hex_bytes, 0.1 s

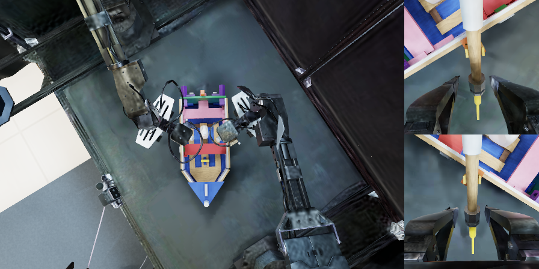R 127 778 106, -12 99 -9, -53 1 85, 38. L -121 774 98, 13 99 -8, -45 -2 -89, 38. Camera 863, 0 100 9, 100 0 0

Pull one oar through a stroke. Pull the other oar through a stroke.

8028058038008008006B0800800800800800800682
